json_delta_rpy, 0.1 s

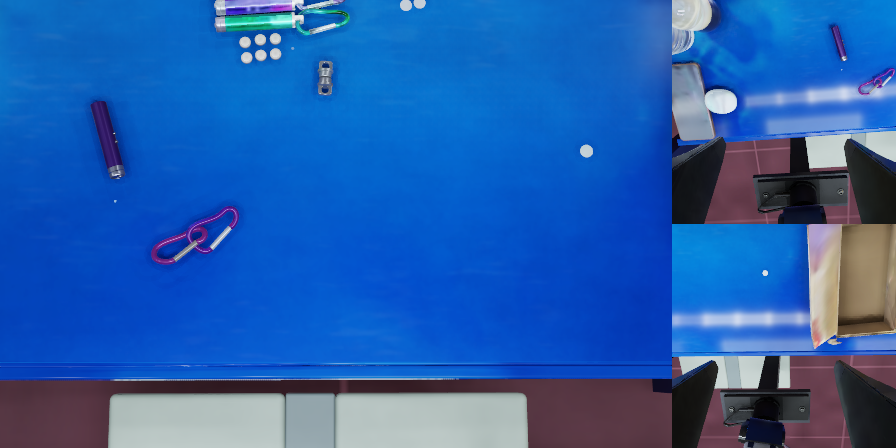R 276 -278 299, 47 1 -88, -3 -100 -2, 87. L 276 240 279, 47 -5 -88, -9 -100 0, 87. Camera 154 -4 706, 15 -5 -99, 0 -100 5

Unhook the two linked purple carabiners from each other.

{"left": {"position": {"x": -0.2, "y": -11.9, "z": -9.2}, "rotation": {"roll": -0.1, "pitch": -0.1, "yaw": -2.3}}}
